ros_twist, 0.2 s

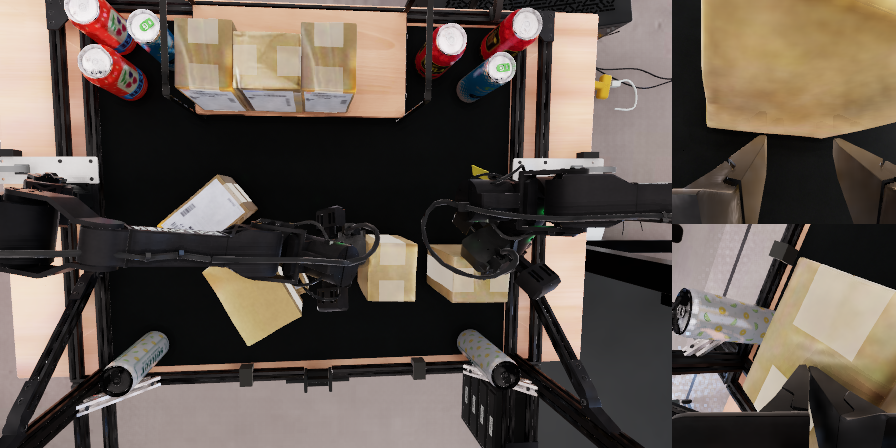R -132 -295 154, -76 6 -65, 60 44 -67, 0. L -121 -70 76, -26 -61 -75, -94 0 33, 34. Camera 6 6 751, -8 -7 -99, 0 -100 7

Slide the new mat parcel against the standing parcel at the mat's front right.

right_twist: {linear: {x: -0.002, y: 0.000, z: 0.001}, angular: {x: 0.00, y: 0.00, z: 0.00}}
right_gripper: {position: 0.000}
left_twist: {linear: {x: 0.000, y: 0.000, z: -0.002}, angular: {x: 0.00, y: 0.00, z: 0.00}}
left_gripper: {position: 0.035}
